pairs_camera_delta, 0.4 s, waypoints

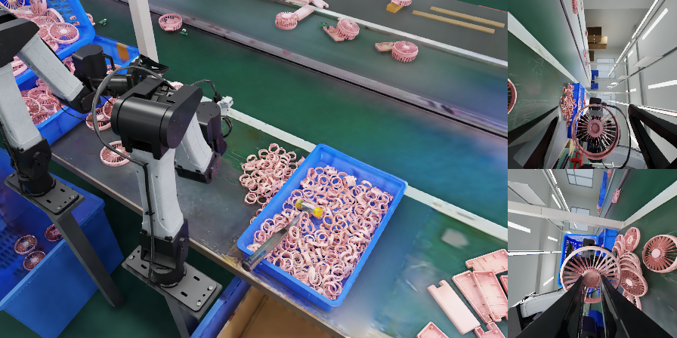R -188 -162 955, -55 -63 55, 13 59 80, 25. L -229 -217 1006, 100 -1 7, 5 -68 -73, 97. Camera 775, 0 -66 -75

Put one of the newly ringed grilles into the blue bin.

R: position x=-5 y=+0 z=-4 rotation rx=+1.2 ry=-1.0 rz=-1.3 grip=-11 | L: position x=+10 y=+6 z=-8 rotation rx=-0.1 ry=+3.6 rz=+1.2 grip=+1
